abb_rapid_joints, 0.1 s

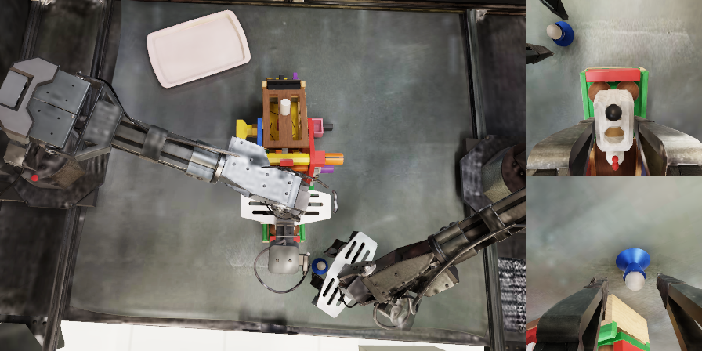R joints 34 20 17 -19 48 -105, -189 -88 32, 12 23 -97, -86 51 1, 40. L joints -12 29 -10 1 71 73, -94 -5 79, 1 -1 -100, -4 100 -1, 38. Camera -225 26 863, 25 2 -97, 5 -100 0
T_ROB_R: MoveAbsJ [33.7,19.8,16.8,-18.5,47.7,-104.8], vmax, fine, tool0;
T_ROB_R: g_MoveTo 39.7;
T_ROB_L: MoveAbsJ [-11.6,28.9,-10.5,1.1,71.4,72.7], vmax, fine, tool0;
T_ROB_L: g_MoveTo 38.0;

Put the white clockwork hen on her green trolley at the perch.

T_ROB_R: g_MoveTo 40.3;
T_ROB_L: MoveAbsJ [-11.4,28.4,-10.1,1.1,70.5,71.9], vmax, fine, tool0;
T_ROB_L: g_MoveTo 0.0;
